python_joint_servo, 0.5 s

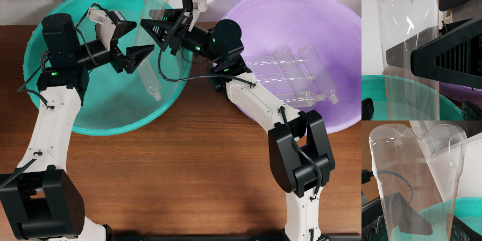R joints 25 122 93 45 -41 36, 496 109 341, 39 90 20, 87 -28 -42, 49. L joints 4 99 81 -5 58 19, 468 137 312, 54 -82 -20, -83 -56 2, 77. Camera 19 34 900, 37 1 -93, -1 -100 -2
right.servo_j([0.434, 2.137, 1.620, 0.788, -0.710, 0.623])
right.gripper.move(0.049)
left.servo_j([0.073, 1.727, 1.405, -0.094, 1.014, 0.327])
left.gripper.move(0.077)

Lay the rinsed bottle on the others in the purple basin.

right.servo_j([0.289, 1.918, 1.668, 0.132, -0.775, 0.313])
right.gripper.move(0.007)
left.servo_j([0.243, 1.641, 1.392, -0.320, 1.160, 0.505])
left.gripper.move(0.078)
